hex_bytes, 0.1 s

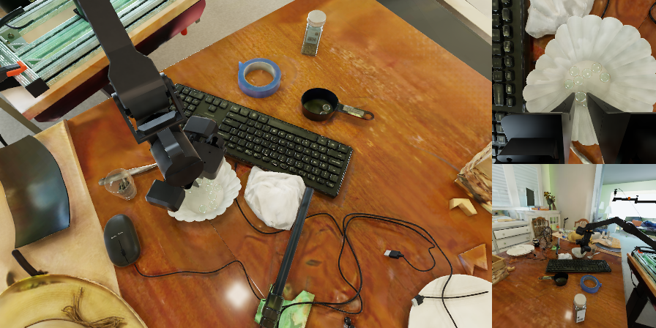R -106 582 258, 20 98 -8, -36 0 -93, 14. Camera 621, -1 89 45, 100 1 0

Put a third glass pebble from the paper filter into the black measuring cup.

8148017CD7EF80C858E82
